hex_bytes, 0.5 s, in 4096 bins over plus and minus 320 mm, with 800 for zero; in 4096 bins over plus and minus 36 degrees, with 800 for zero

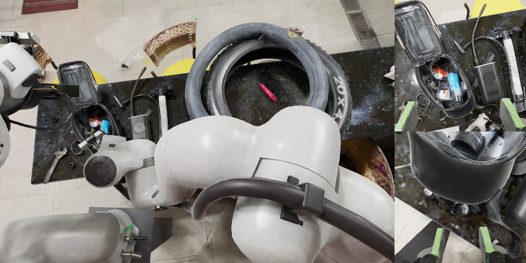R -297 834 174, -23 94 25, 74 1 67, 43. L -355 528 292, 3 89 46, 100 -2 -1, 91. Camera 907, -1 94 33, 100 1 0

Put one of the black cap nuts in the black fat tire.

8068148C87E78D780D87C800800800800800800000
